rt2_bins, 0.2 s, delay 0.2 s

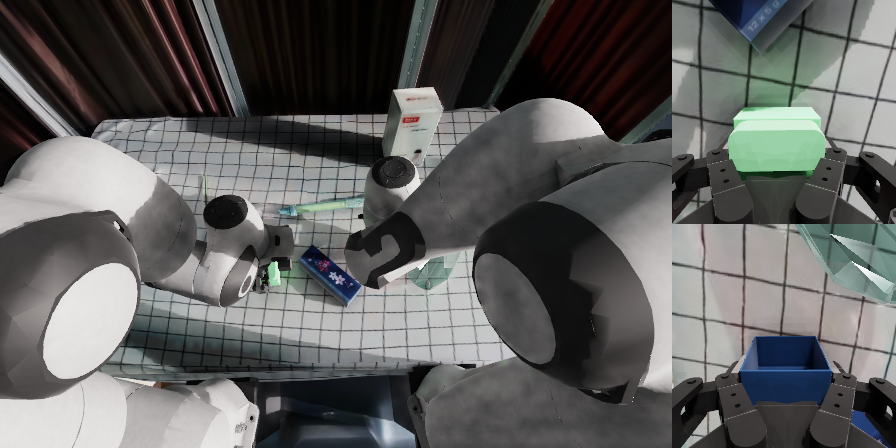R 347 -130 43, 0 -3 -100, -100 -3 0, 59. L 301 146 21, 0 -1 -100, -100 -4 0, 59. Camera 37 -19 868, 41 -1 -91, -5 -100 -1

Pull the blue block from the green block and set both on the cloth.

0 127 128 130 128 128 128 1 128 128 130 128 128 128 0
